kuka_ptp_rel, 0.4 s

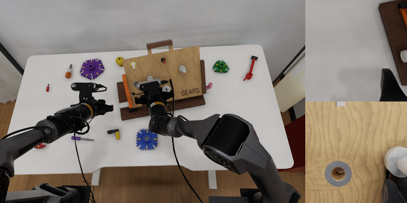R joints 55 129 -72 67 -43 -38, 410 45 144, 87 18 -46, 21 -98 0, 16. L joints -18 87 -33 66 11 -78, 327 241 168, 57 -2 -82, -2 -100 1, 30. Camera 14 -10 873, 41 6 -91, 2 -100 -6

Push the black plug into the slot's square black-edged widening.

R: PTP_REL {A1 -1.63, A2 -2.01, A3 -4.63, A4 17.29, A5 7.58, A6 -18.59}
R: GRIP(0.0)
L: GRIP(30.4)
